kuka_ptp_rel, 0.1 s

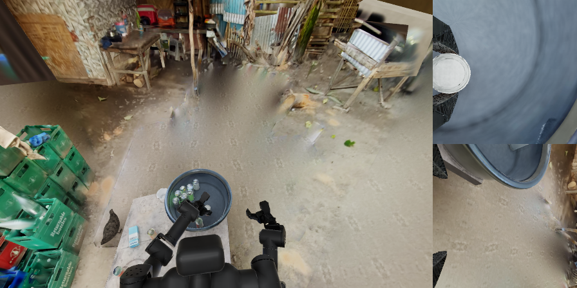R joints 8 -8 -18 -115 11 45 40, 481 -339 198, 78 21 -59, 26 -97 0, 95. L joints -37 3 -41 -64 6 56 -19, 540 -17 72, 35 -35 -87, -71 -71 0, 49. Camera -64 -55 1442, 68 -4 -73, -8 -100 -1

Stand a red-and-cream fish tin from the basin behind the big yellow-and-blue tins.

L: PTP_REL {A1 0.42, A2 1.68, A3 0.41, A4 -5.35, A5 0.40, A6 3.80, A7 -0.41}
L: GRIP(7.0)
